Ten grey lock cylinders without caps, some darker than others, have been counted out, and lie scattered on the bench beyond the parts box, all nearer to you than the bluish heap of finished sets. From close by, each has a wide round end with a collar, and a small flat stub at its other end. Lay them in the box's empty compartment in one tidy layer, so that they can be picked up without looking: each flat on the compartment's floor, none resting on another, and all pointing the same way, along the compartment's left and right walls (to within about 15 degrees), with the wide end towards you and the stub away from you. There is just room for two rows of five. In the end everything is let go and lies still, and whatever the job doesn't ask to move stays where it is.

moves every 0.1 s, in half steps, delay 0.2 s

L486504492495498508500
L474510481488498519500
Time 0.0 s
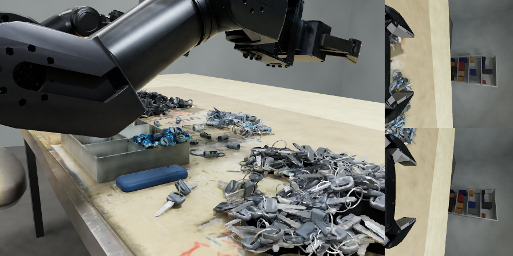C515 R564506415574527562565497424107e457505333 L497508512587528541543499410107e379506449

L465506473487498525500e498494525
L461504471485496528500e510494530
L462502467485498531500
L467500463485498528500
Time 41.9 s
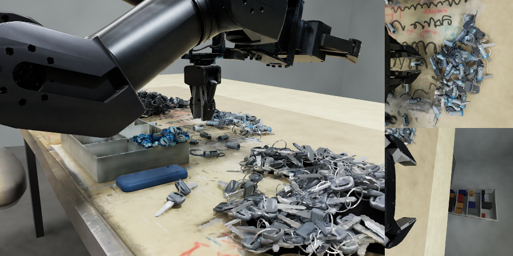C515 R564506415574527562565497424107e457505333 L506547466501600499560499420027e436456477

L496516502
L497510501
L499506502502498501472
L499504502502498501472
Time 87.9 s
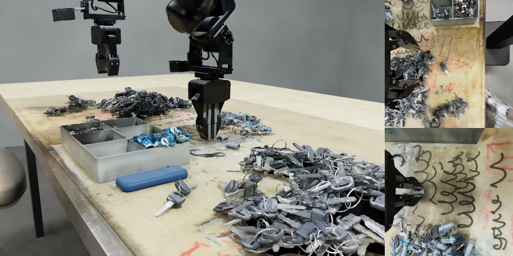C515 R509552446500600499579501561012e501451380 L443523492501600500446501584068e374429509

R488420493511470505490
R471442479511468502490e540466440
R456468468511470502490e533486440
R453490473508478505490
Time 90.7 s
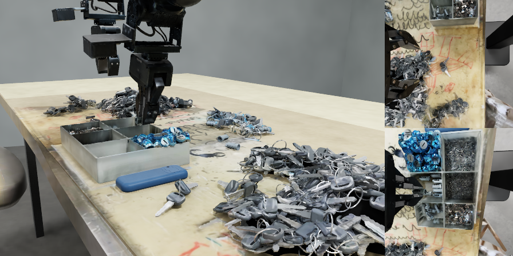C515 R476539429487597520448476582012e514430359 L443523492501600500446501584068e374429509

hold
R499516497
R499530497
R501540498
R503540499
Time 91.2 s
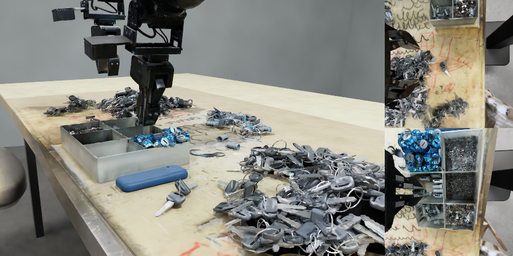C515 R476541429487597521448475582012e514431359 L443523492501600500446501584068e374429509

R503534499
R503528499
R500524500
R497522501
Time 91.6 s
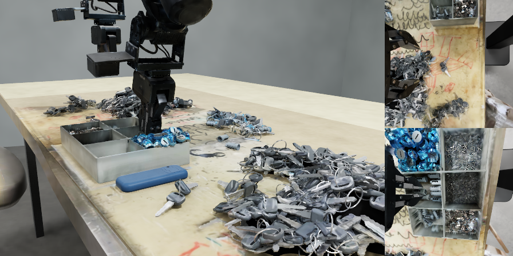C515 R477547429487597521448476582012e513435361 L443523492501600500446501584068e374429509

R493516507
R491508511e496522502
R491498511e499516497
R494494506
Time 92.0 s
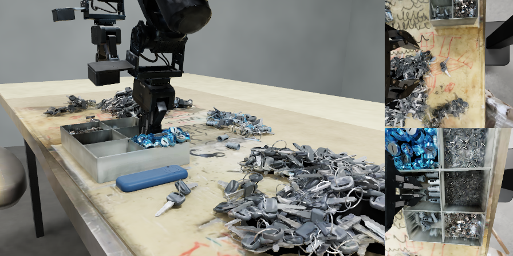C515 R477551430487597520448476582012e512438363 L443523492501600500446501584068e374429509

R499494502500500500514
R500498500
hold
R502498501500500500493
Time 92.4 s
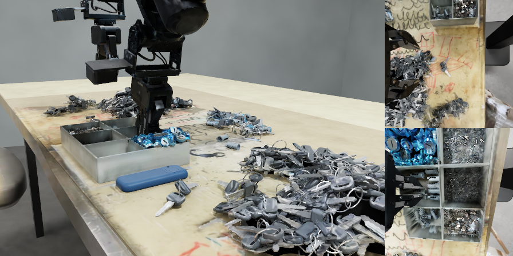C515 R475550431487597520448476582017e512440363 L443523492501600500446501584068e374429509

R502498501500500500490
R502498501500500500493
hold
R503498502
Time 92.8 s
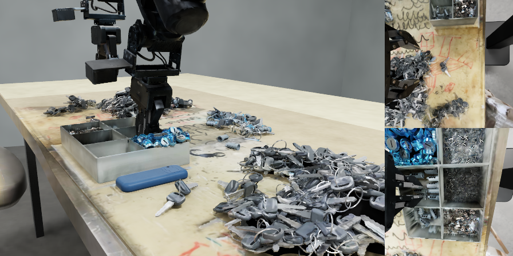C515 R475550431486597520448476582016e512440363 L443523492501600500446501584068e374429509

R503498502
hold
R502488501
R502478501
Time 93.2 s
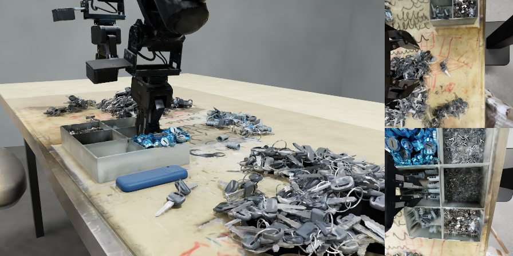C515 R475550431486597520448476582015e512439362 L443523492501600500446501584068e374429509

R497454493
R492438486
R516450493497514501500
R538470500493528500500e509496470
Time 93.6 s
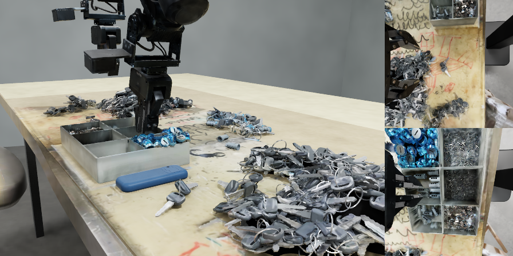C515 R475544430486597519448476582015e513436360 L443523492501600500446501584068e374429509

R547484501493532500506e507506474
R542490500492532505506
R545496500491534504511
R548498502493534500508
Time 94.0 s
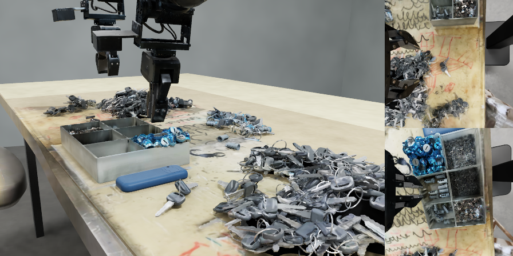C515 R482538429489598517465481591018e515434355 L443523492501600500446501584069e374429509

R546500498493532500505
R546502498492532502500
R547502501492534502500
R547502501491534499500
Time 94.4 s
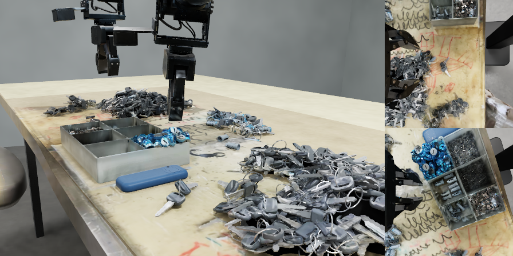C515 R492537429491599513488486598027e515434353 L443523492501600500446501584069e374429509

R545502500491534499500
R543502499493532500500e499518497
R542504500494532499500e499520497
R543506499494534499500
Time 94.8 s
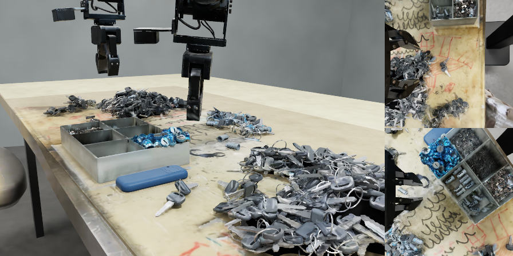C515 R502537429494600508513493599027e515436353 L443523492501600500446501584069e374429509

R543508499493534500500
R542508500494534499500
R523508500497518498500
R515514502497514501500
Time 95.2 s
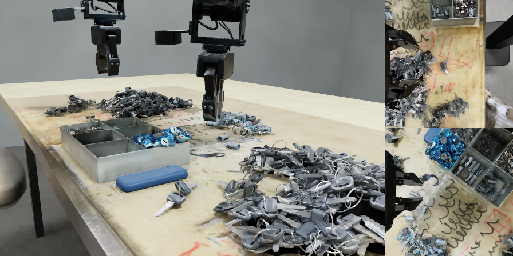C515 R512537429497600504538497593027e515439354 L443523492501600500446501584069e374429509

R519518500496520500500
R520520498497520498500
R506514501498510499500
R503514499497510501500
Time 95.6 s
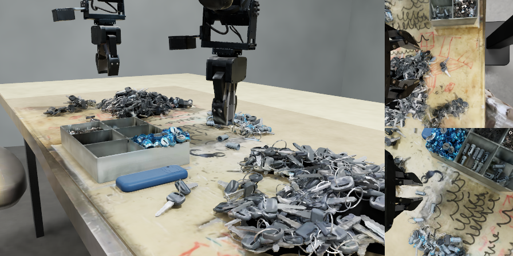C515 R517540429499600502551499586027e514441356 L443523492501600500446501584069e374429509

R502514501497510501500
R504516500498510499500
R502518501498510499500
R503518499498510499500
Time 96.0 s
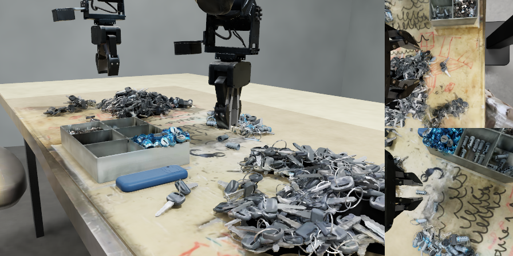C515 R519542429499600501557500582027e513443357 L443523492501600500446501584069e374429509

R502516501498510499500
R500512500497506501500
R497506501
R496504500
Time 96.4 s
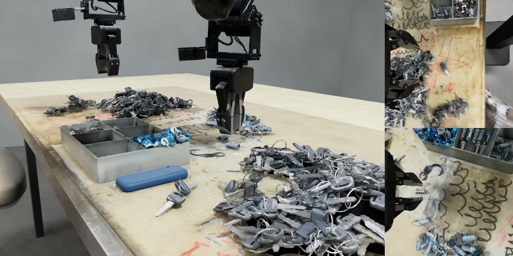C515 R520545429500600500563500578027e512445359 L443523492501600500446501584069e374429509

R496502500
R496502500
R496502500
R496502500
R496502500
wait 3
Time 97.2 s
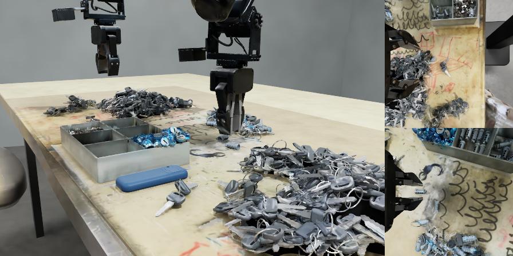C515 R520545429500600499563501578027e512446360 L443523492501600500446501584069e374429509

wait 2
R502520501
R503540499
R502540497
R500530496
R503516499
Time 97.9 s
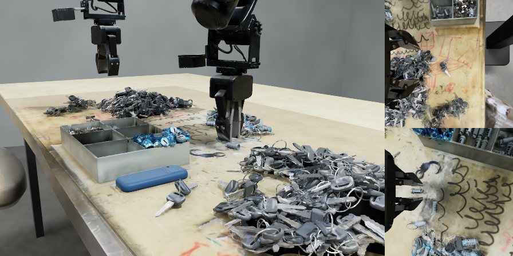C515 R519549429500600499563501578027e511448361 L443523492501600500446501584069e374429509

R503510499
R503504499501500498473
R503502499501500498473
R503502499500500500485
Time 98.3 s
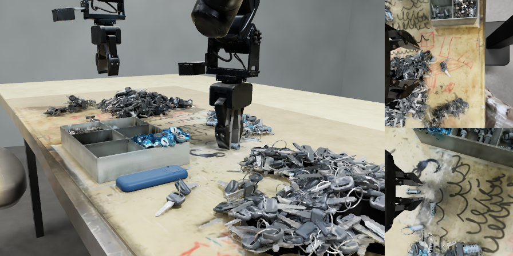C515 R519553429500600499563501578021e510450361 L443523492501600500446501584069e374429509

R504502498500502500489
R504502498500502500489
R504502498500500500489
R502482497
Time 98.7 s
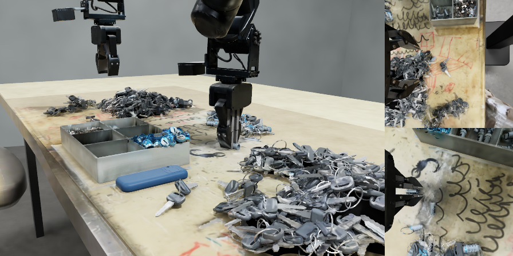C515 R519553430500600500563501578012e511450361 L443523492501600500446501584069e374429509

R502464497
R502438501498512496490
R498424503495524492490
R496448510500560493490
R500480512503596495490
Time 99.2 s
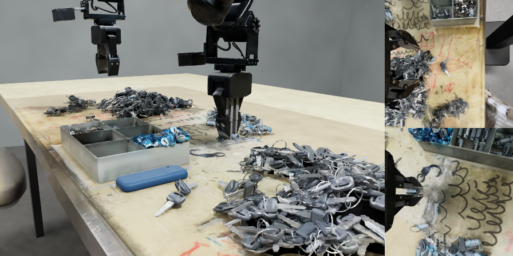C515 R518545428500600497568502573012e511448361 L443523492501600500446501584069e374429509

R491502506503608499490
R485508505503608502490
R479510503506608506490
R501496503504628498490e475546510
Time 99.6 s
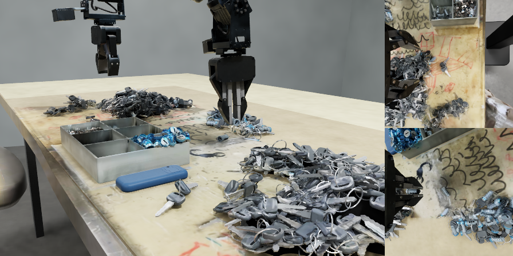C515 R520540429504600496598496517012e507456366 L443523492501600500446501584069e374429509

R472478499499618494490e478560486
R439466492493610496490e484566462
R444462484489596498490e490552459
R436460467480592497490e495552445
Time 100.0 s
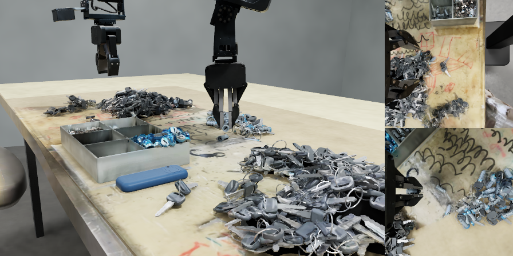C515 R517543432505600501598495483012e504460368 L443523492501600500446501584069e374429509

R427464454474586496490e500542439
R432474446471568498490e504528448
R420490443471554498490e512504458
R420504462482536496490
